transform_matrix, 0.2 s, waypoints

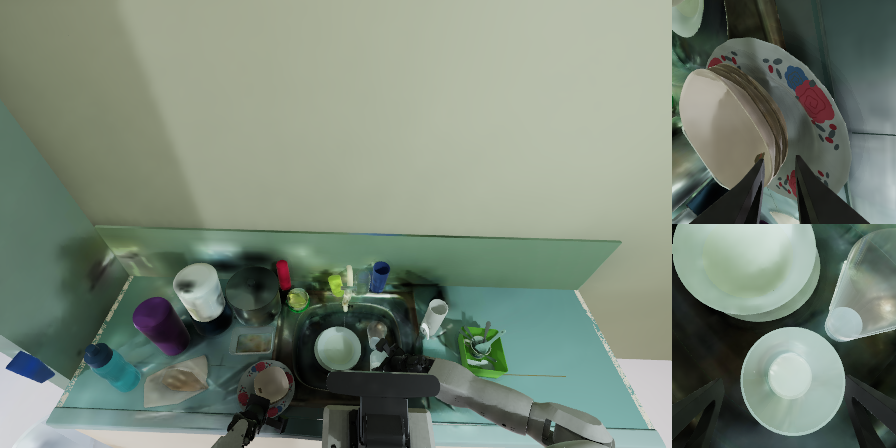R 471 -102 38, 41 48 -77, 76 -65 -1, 89. L 304 314 77, 55 -4 -83, -79 29 -54, 23. Camera -46 69 1305, 70 1 -71, 2 -100 1
right matrix: 0.506 0.761 0.407 0.471 0.587 -0.649 0.485 -0.102 0.632 -0.006 -0.775 0.038; gripper: 0.089
left matrix: -0.262 -0.793 0.550 0.304 -0.956 0.290 -0.038 0.314 -0.130 -0.536 -0.834 0.077; gripper: 0.023

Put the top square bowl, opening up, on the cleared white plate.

right matrix: 0.500 0.756 0.422 0.467 0.581 -0.654 0.484 -0.115 0.642 0.003 -0.766 0.067; gripper: 0.090
left matrix: -0.265 -0.786 0.559 0.307 -0.955 0.292 -0.042 0.313 -0.131 -0.545 -0.828 0.077; gripper: 0.022
